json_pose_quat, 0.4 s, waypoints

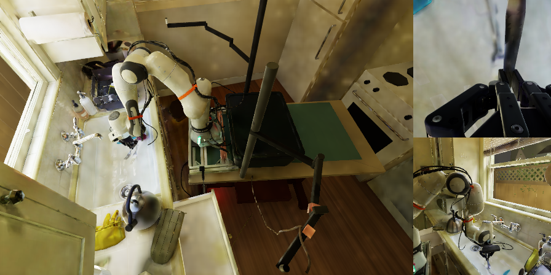R 498 -20 92, 1 0 -100, -97 23 -1, 12. Camera -10 757 1273, -3 -58 -81, -100 4 0
{"arm": {"position": [0.498, -0.020, 0.092], "rotation": [0.005, -0.622, 0.783, -0.004], "gripper": 0.012}}

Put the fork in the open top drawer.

{"arm": {"position": [0.434, 0.044, 0.218], "rotation": [-0.036, -0.669, 0.742, -0.009], "gripper": 0.000}}
